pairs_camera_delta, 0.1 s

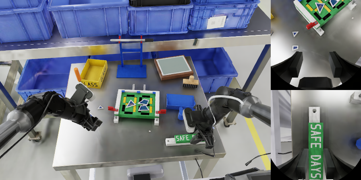R 205 169 788, -29 64 71, -6 -75 66, 28. L -151 97 773, 38 27 88, 71 53 -47, 55. Camera 736, -2 -67 -75

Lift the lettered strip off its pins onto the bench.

R: position x=+0 y=+0 z=+0 rotation rx=-0.1 ry=+0.0 rz=+0.1 grip=+18 | L: position x=+0 y=+0 z=+0 rotation rx=+0.0 ry=+0.0 rz=-0.1 grip=+1
